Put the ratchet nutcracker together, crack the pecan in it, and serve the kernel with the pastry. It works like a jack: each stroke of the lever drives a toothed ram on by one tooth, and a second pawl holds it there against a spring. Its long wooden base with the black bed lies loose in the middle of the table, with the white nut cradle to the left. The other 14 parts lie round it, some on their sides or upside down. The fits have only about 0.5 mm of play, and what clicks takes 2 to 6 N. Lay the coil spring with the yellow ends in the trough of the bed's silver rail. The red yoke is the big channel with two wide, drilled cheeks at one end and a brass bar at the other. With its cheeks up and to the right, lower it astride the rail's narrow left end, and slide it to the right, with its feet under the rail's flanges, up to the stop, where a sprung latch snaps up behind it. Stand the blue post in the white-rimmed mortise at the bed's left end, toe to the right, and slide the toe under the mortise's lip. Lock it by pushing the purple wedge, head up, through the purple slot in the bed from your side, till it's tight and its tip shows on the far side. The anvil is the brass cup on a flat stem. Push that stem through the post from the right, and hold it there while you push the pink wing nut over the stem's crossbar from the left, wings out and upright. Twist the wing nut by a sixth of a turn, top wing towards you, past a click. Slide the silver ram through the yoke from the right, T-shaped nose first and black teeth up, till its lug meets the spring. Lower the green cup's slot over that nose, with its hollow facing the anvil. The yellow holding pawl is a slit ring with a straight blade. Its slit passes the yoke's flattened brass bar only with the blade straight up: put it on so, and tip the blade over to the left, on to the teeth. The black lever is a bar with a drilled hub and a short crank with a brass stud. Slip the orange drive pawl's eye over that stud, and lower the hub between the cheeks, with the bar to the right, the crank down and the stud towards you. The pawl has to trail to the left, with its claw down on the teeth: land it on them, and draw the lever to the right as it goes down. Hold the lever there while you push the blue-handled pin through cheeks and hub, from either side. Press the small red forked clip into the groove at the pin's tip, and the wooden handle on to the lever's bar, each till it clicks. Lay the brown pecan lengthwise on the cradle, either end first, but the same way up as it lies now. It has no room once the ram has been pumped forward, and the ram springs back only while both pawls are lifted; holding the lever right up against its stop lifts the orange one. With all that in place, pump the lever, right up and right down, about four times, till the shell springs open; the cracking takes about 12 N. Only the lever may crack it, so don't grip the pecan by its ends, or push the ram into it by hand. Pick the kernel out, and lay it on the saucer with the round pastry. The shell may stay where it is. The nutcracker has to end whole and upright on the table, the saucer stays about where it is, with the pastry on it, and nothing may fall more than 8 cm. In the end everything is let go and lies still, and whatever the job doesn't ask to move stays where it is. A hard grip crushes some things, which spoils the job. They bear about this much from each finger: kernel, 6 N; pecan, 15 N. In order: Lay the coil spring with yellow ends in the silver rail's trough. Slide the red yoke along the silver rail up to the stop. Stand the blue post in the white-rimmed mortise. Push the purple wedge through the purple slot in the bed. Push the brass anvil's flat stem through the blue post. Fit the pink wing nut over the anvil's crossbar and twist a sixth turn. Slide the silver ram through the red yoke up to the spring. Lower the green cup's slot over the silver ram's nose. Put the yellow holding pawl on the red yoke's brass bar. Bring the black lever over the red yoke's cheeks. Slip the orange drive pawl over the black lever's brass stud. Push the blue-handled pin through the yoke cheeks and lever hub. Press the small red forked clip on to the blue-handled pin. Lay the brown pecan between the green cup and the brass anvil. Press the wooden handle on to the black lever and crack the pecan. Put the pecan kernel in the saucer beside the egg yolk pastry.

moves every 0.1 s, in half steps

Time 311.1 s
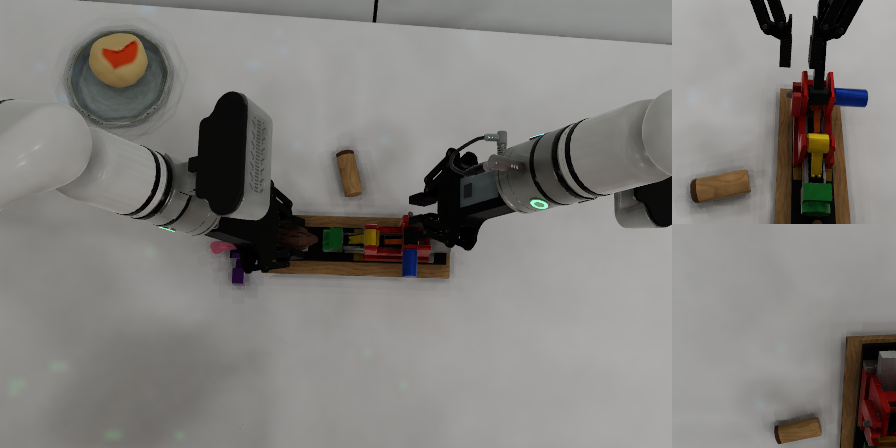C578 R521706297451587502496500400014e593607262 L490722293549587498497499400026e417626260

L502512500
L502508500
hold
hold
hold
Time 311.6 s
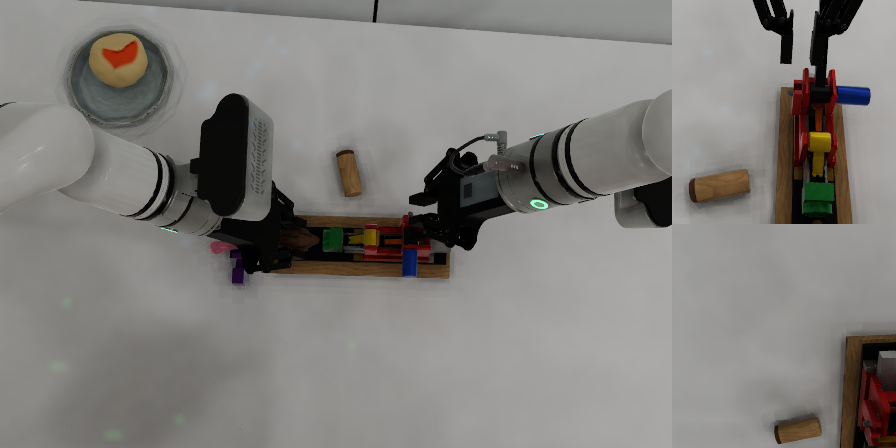C578 R521706297451587502496500400014e593607262 L491723293550587498497499400026e417627260

L500502500500500500514
L500502500500500500514
L500500500502500500510
hold
hold
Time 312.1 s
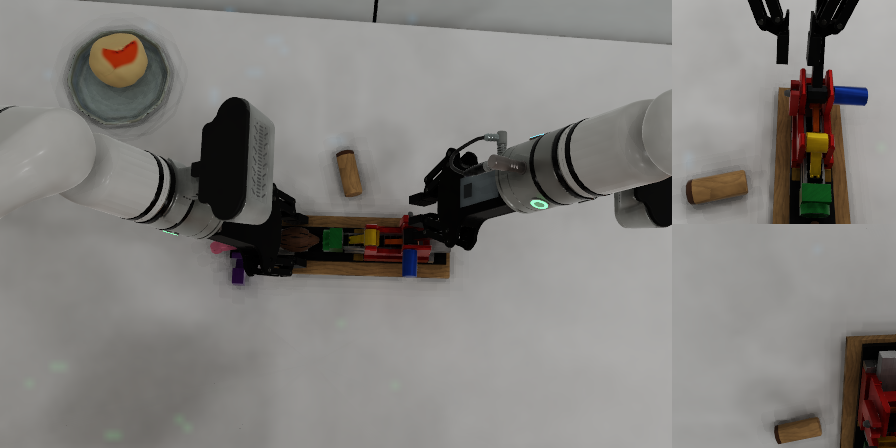C578 R521706297451587502496500400014e593607262 L491723293550587498497500400039e417627260

hold
hold
hold
hold
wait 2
R490486493512496497514 L492488500
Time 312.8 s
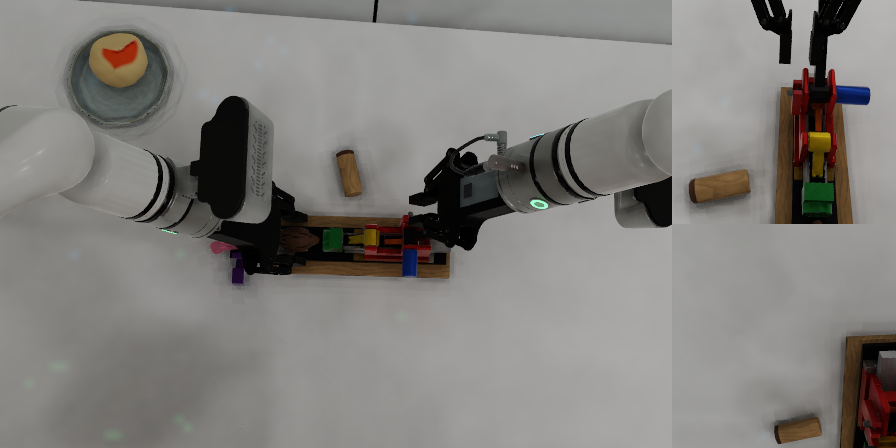C578 R520706296451587502496501400016e593606263 L491723293550587499497500400039e416626260

R479474485522492493514 L484474501
R477476487526490493509 L476452499
R482486497526490493500 L472438499500500502500
R484492495520490493500 L474444501
R480492495520488493500 L462450500504500508500
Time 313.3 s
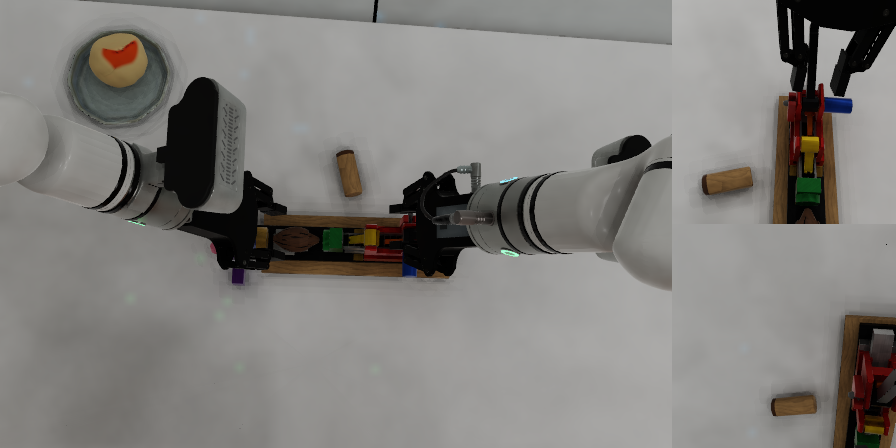C578 R516703293457589515501517401026e590594266 L485711293549587499498500400039e409618259

R480496493522488493500 L454448496507498510500
R477496489522486493500 L448452501509500510500e457456480
R486500493526462491500 L436474499511498511500e458468472
R498504496529442486500 L423492490509498516500
R500502500529438484500 L419498490509498516500
